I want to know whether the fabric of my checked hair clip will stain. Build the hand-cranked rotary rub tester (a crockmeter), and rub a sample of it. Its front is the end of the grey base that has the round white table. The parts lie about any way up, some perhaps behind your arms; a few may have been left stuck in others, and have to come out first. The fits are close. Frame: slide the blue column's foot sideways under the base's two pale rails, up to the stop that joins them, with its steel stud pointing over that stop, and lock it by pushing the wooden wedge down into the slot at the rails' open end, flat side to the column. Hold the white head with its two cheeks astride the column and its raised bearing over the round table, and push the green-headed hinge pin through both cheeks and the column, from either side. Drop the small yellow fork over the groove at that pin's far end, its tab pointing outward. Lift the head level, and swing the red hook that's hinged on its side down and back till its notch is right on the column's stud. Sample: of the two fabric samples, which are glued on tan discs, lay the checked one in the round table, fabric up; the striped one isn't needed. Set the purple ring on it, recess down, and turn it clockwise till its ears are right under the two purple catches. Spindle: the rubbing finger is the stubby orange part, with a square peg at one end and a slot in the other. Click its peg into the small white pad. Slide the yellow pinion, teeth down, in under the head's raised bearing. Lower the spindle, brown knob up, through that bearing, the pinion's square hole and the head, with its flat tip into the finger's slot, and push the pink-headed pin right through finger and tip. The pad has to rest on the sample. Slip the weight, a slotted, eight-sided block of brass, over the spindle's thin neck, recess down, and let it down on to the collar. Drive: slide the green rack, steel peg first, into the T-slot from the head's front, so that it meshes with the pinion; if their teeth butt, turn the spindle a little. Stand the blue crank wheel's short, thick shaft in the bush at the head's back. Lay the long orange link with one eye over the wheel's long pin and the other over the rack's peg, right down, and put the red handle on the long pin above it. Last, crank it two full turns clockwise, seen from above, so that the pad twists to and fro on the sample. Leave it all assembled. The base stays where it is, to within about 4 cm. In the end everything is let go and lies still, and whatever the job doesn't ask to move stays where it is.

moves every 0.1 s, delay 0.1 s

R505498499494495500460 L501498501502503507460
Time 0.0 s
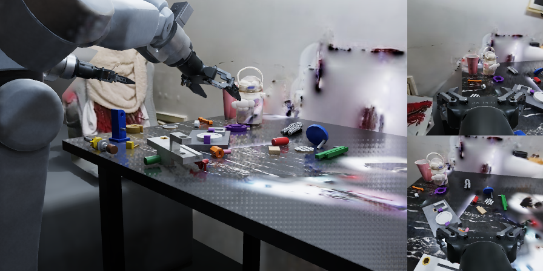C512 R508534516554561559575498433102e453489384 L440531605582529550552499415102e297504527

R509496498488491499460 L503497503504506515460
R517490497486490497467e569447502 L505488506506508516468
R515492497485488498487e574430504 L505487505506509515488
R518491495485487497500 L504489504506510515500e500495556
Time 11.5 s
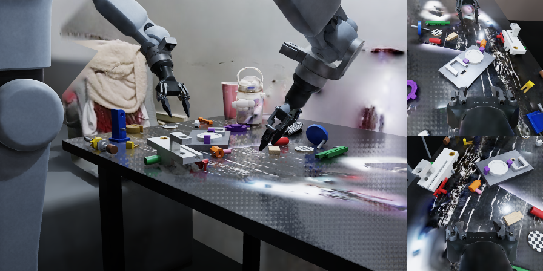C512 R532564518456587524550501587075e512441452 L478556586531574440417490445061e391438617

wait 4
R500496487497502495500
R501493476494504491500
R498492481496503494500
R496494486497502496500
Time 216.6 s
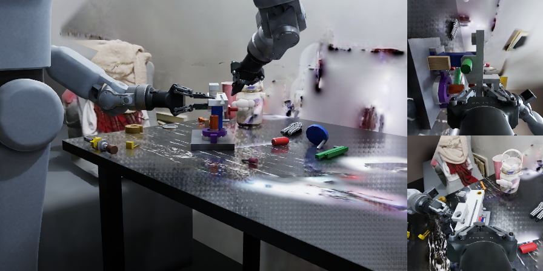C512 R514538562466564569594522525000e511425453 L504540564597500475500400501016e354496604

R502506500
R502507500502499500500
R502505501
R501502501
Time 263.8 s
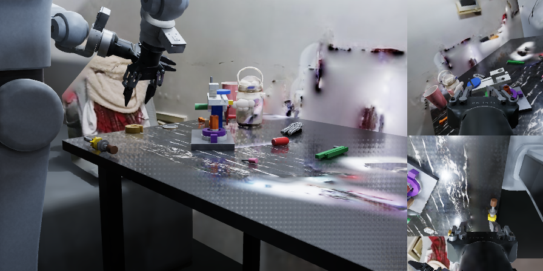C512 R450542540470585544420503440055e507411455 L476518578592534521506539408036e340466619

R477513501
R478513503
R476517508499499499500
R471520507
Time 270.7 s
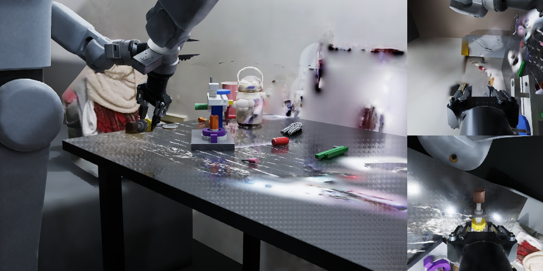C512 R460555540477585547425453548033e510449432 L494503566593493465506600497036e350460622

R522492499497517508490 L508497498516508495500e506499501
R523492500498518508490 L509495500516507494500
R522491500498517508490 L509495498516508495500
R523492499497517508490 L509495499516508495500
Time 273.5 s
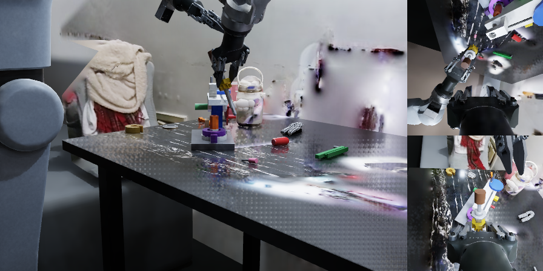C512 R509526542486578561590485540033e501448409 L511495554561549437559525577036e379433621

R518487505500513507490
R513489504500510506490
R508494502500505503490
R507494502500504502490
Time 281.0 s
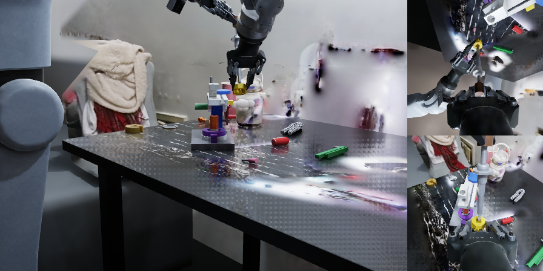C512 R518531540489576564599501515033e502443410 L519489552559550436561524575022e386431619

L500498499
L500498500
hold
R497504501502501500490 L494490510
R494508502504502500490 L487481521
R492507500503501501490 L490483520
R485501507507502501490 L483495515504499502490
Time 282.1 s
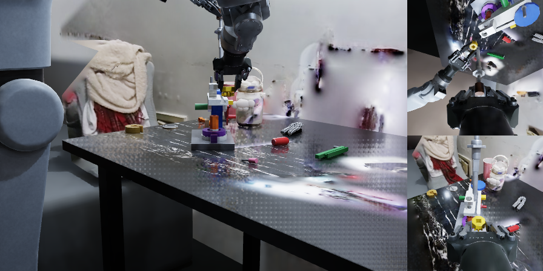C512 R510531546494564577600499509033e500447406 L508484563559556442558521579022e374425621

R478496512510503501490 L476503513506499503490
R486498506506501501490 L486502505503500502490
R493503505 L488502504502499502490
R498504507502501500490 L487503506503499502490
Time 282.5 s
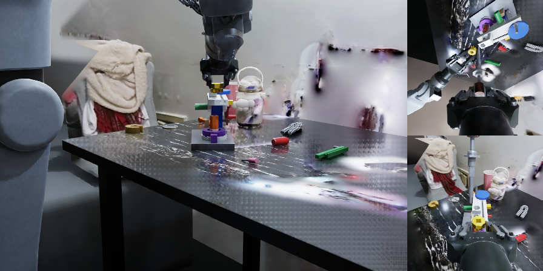C512 R504530550496555583600499505033e499450406 L500485568558562447556518581022e367423622

R497505508 L488501506503499501490
R498506505 L490502504503500501490e493488498
R499504505501500501490 L491502504502500502490e495487497
R499503504 L492501503502500502490
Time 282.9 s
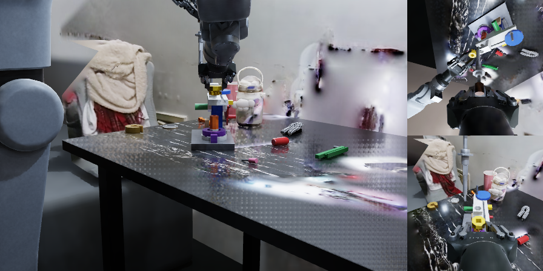C512 R503532553496554584600499505033e500451408 L496486571557565450554515582022e363421622

R499503503 L492501502
R499502504501501500490 L492501503501499501490
R499502504 L493502503502499501490
R499502502 L496501501e498491498
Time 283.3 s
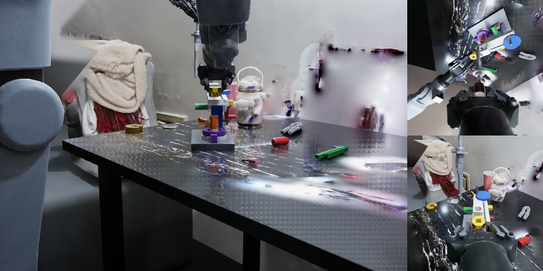C512 R502533554497553585600499504033e501452409 L493486572557567452554514583022e361419622

L498500500e500491498
hold
hold
L499500498
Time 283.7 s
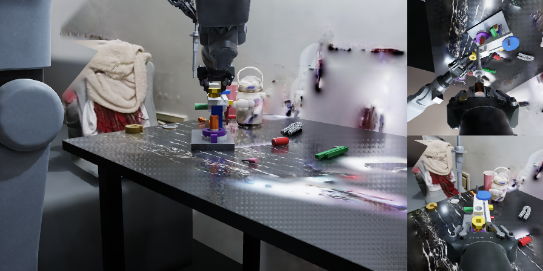C512 R502533554497553585600499504033e501452410 L493486573557568453553514584022e360417621

L499500498
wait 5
R499502503501500500490
R499504505
R500504503501501500490
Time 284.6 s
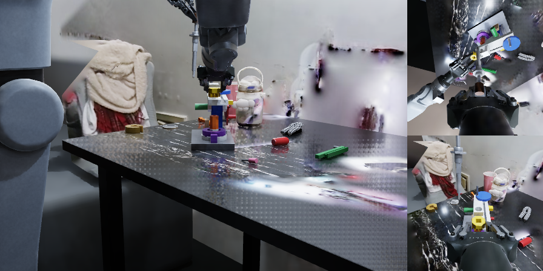C512 R502534555497552586600500504033e501453410 L492486572556568453553514583022e360417621

R501503501
R500503500
R500503501
R500503500
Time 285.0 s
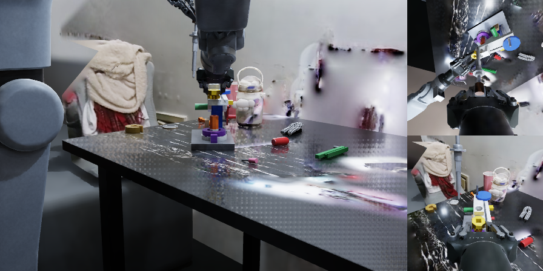C512 R502535556497551586600500503033e502454411 L492486572556568453553514583022e360417621

R501504500
R501504500
R501502500
R500502499
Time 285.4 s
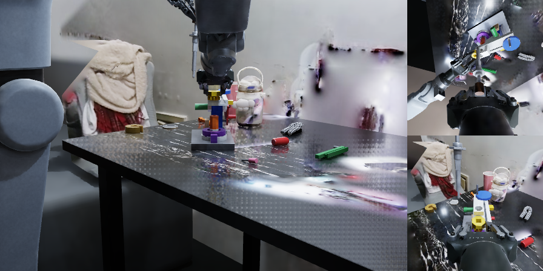C512 R502536556497551586600500503033e502454412 L492486572556568453553514583022e360417621

R500502499
R500502499
R500502499
R500500500
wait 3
R500500502500500500508
R500500504
R500500506
R501500506
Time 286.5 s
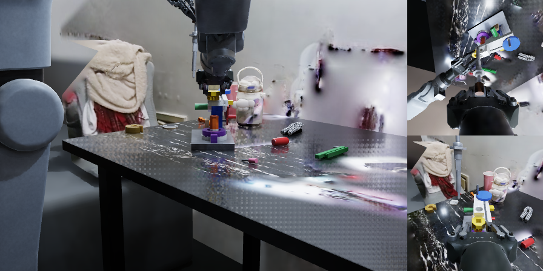C512 R502536558497551586600500503033e503454413 L492486572556568453553514583022e360417621

R501500507
R501500507
R501500506
R502500506
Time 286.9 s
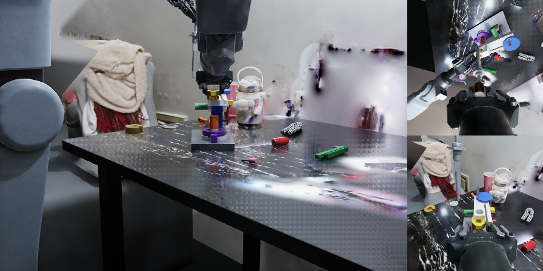C512 R501536560497551586600500503033e503455415 L492486572556568453553514583022e360417621

R502500507
R502500507
R501500507
R502500507
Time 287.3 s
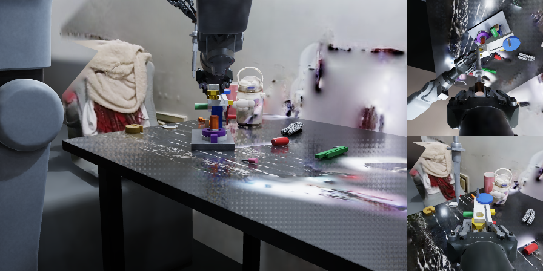C512 R502536563497551586600500503033e504456418 L492486572556568453553514583022e360417621

R501500506
R500500500
R500500500
hold
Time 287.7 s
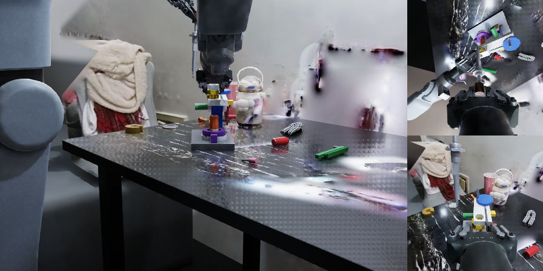C512 R501536564498551586600500503033e505456419 L492486572556568453553514583022e360417621

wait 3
R501500500503501500500
R502499500505502500500
R501501499503501500500
hold
hold
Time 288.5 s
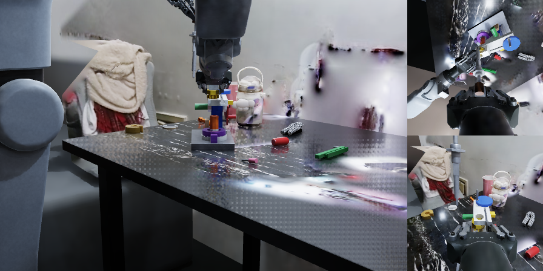C512 R502536565499547588600500502033e504457418 L492486572556568453553514583022e360417621

hold
hold
R501500499501500500514
R501500499500500500512
R501500499500500500509
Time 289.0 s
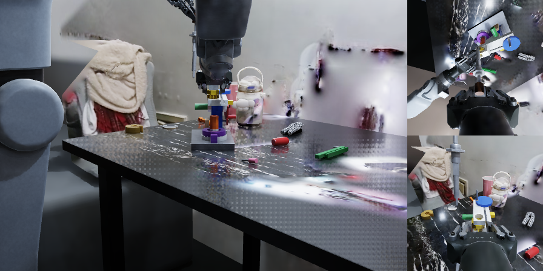C512 R502536564499547588600499502043e504457418 L492486572556568453553514583022e360417621

hold
hold
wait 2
R500492487 L509496492502505498490
R500485474 L517492484505510496490
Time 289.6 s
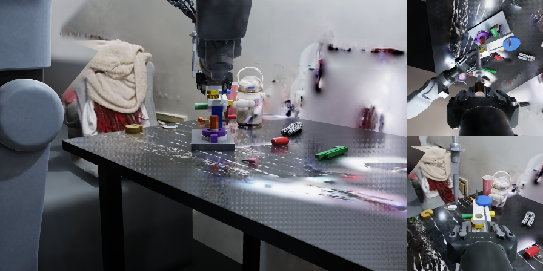C512 R502535563499547588600500502044e504457417 L493486571556568452555513583022e361417621

R500487478 L515493488504508497490
R504488479496497502500 L515492489504507497490
R508486474491493505500 L519491487505510495490
R514486480494496503500 L516491487504508496490
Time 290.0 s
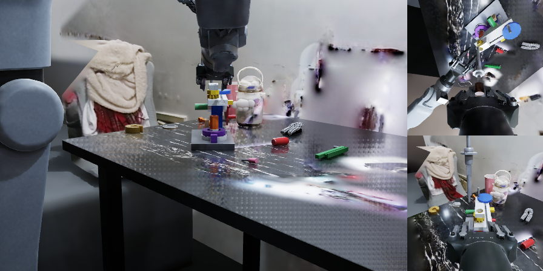C512 R502531551491553585600505508044e500451408 L500483563552568448568504573022e370414619

R517485482493496503500 L510506497502503498490
R513488475489492506500 L506518498501502499490
R518486484493496503500 L503517498
R517488485493497502500 L501507501
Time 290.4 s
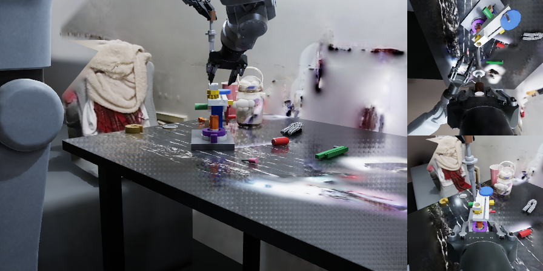C512 R506526544482560578598511514044e499446405 L502486562551568448571501571022e375414618

R511489481492494504500 L502501502
R517487483493495503500 L501500502
R512493491496498501500
R508494494496498501500
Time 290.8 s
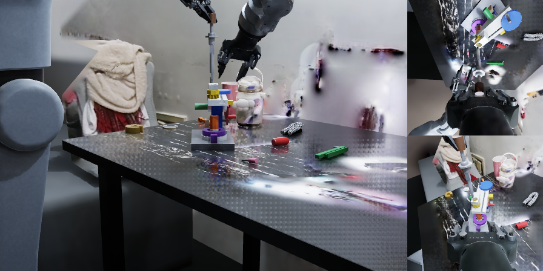C512 R511523537474567570596518519044e499443405 L503487562551568448571501571022e376415618

R505495491495497502500
R508494492496498502500
R506496493497498502500
R505497495497498501500
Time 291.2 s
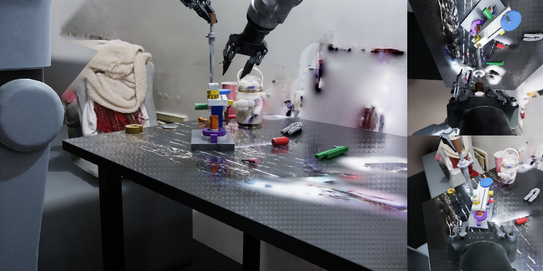C512 R513521533468570564595523522044e500442406 L503487562551568448571501571022e376415618

R505497495497498501500
R504496495498498501500
R505497495498499501500
R503498497
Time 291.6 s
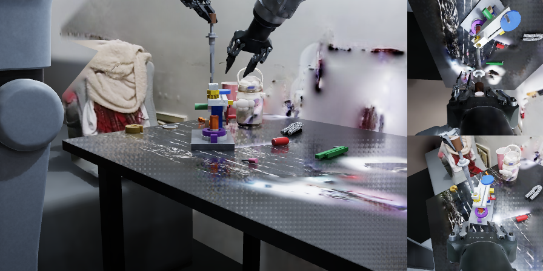C512 R514520531466571561594525524044e501441407 L503487562552568448570501571022e376415618

R501499499
hold
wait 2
L500503499501500500506
L501506498502501499500
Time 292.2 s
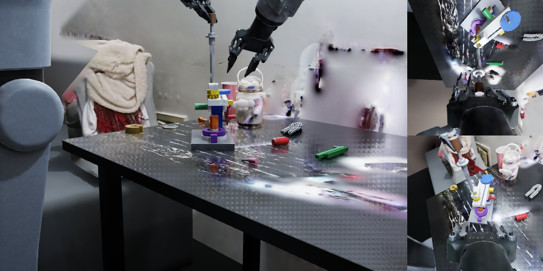C512 R515519530466572561594525524044e501441407 L503487562552568448570501571022e376415618

L500507497
L499507497
L499506498
L499506498
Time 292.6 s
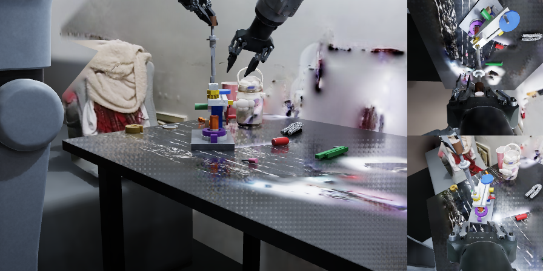C512 R515519530466572561594525524044e501441407 L503489562552568449571499571022e376416618

L499506498
L499507499
L500508499
L500509498
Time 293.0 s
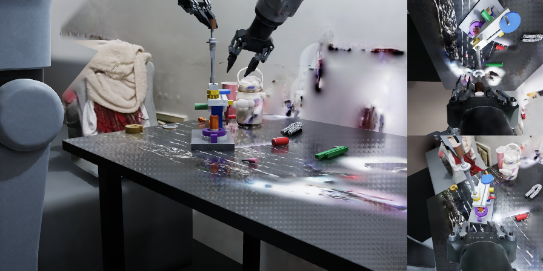C512 R514519530466572561594525524044e501441407 L503491562552568449571499570022e376416619

L500508499
L500507499
L500508499
L500509499
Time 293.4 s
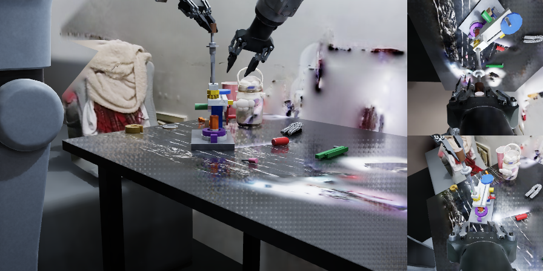C512 R514519530466572561594525524044e501441407 L503494562552568449571499570022e377418619

L500509500
L500508499
L500508500
L500509499
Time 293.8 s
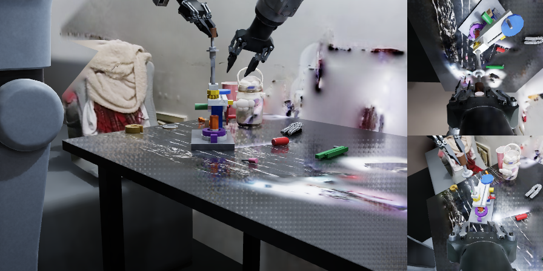C512 R514519530466572561594525524044e501441407 L503497562552568449571499570022e378419619

L500509499
L500509500
L500508500
L500509500
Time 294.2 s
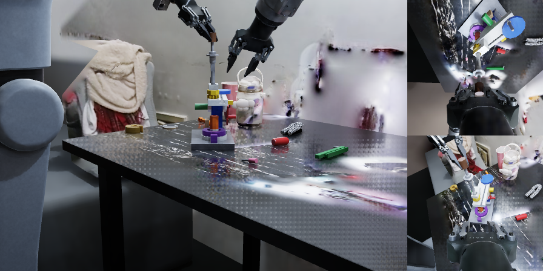C512 R514519530466572561594525524044e501441407 L503500561552568449571499570022e378420619

L500509499
L500509500
L500508500
L501508500
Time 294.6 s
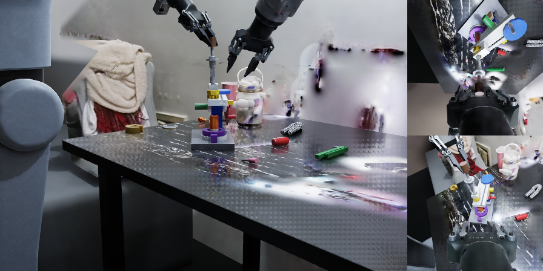C512 R514519530466572561594525524044e501441407 L503503562552568449571499570022e379421619

L500509499
L500509500
L500509500
L500509500
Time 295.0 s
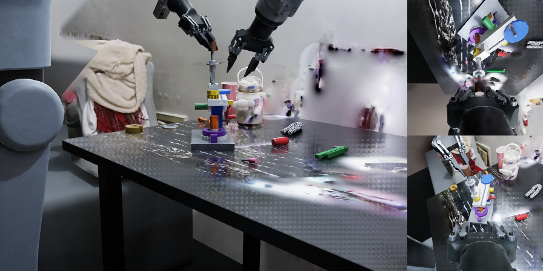C512 R514519530466572561594525524044e501441407 L503506561552568448571499570022e380422619

L500509500
L500509500
L500509500
L500509500
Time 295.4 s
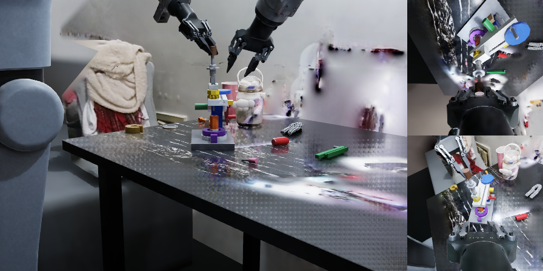C512 R514519530466572561594525524044e501441407 L503509561552568448571499570022e380424619

L500509500
L500509500e501508501
L500509500e501508501
L500508500
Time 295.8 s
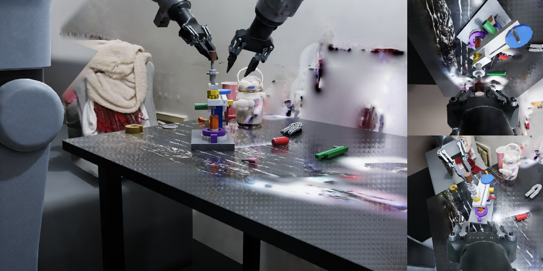C512 R514519530466572561594525524044e501441407 L503512561552568448571499570022e381426620

L500507500
L500508500
L500508500
L500509500
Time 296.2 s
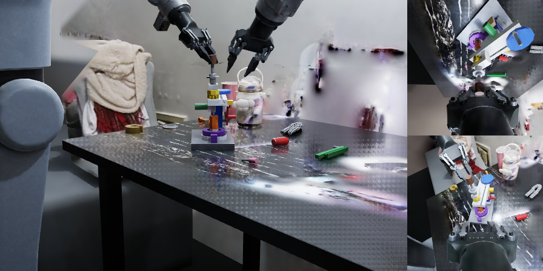C512 R514519530466572561594525524044e501441407 L503514561552568448571499570022e381428620

L500510500
L499508501
L499504501
L499504501
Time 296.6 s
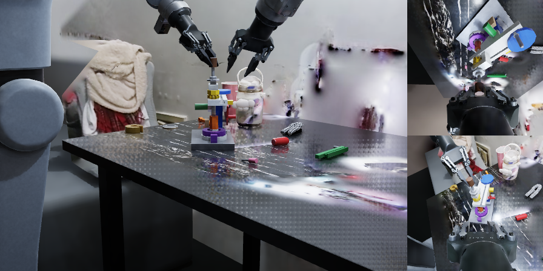C512 R514519530466572561594525524044e501441407 L504516561552568448571499570022e382428620

L499504501
L499504501
L499504501
L499503501
L500500500
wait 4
L500500500500500500516
L500500500500500500516
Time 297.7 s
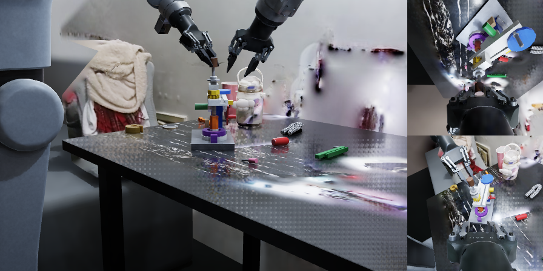C512 R514519530466572561594525524044e501441407 L504517561552569449571499570025e382428620

L501498499499500499512
L501497499
L501497499
L502497499
